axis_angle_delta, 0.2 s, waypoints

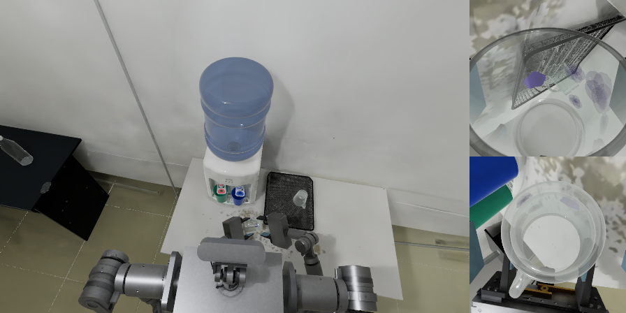R 325 -128 138, 36 67 -65, -68 -29 -68, 82. L 329 -60 105, 59 -61 -53, 78 25 58, 72. Camera -104 -18 1386, 55 3 -83, 7 -100 0

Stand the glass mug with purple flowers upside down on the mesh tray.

right position: 0.4 1.0 -0.8; rotation: 0.21 -0.58 0.78 0.3; gripper: 8.2
left position: -0.1 0.1 -0.1; rotation: 0.75 -0.48 -0.46 0.5; gripper: 6.6
